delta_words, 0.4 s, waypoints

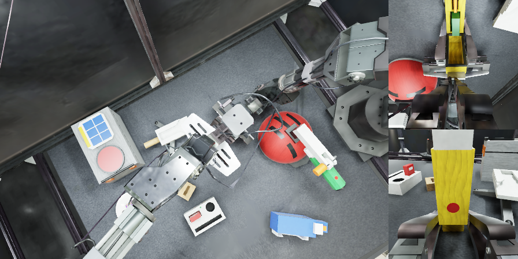R 42 732 79, -74 15 -66, -66 0 75, 29. L 65 617 92, 35 87 33, -66 -2 75, 0. Camera 753, 0 99 17, 100 0 0

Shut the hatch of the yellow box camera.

R tipaway 0 close 29 L right 14 down 16 away 19 tipaway 2 ccw 1 tipright 3
